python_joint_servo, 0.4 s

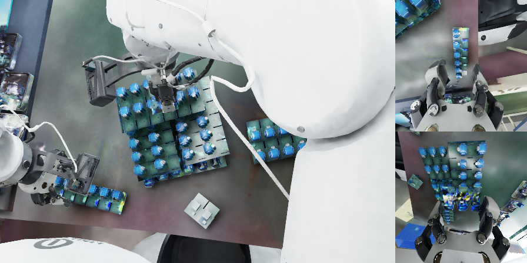R joints -145 87 131 -85 4 -38 31, 409 -4 179, -5 19 -98, 96 27 0, 90. L joints -43 -68 79 -126 22 -10 -6, 228 196 101, -13 -21 -97, -98 18 9, 55. Camera 146 -200 843, 25 18 -95, 5 -98 -17
right.servo_j([-2.524, 1.512, 2.284, -1.476, 0.072, -0.659, 0.545])
right.gripper.move(0.090)
left.servo_j([-0.742, -1.178, 1.385, -2.197, 0.375, -0.182, -0.098])
left.gripper.move(0.055)

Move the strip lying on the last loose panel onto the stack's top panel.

right.servo_j([-2.596, 1.596, 2.332, -1.355, 0.113, -0.668, 0.607])
right.gripper.move(0.049)
left.gripper.move(0.054)
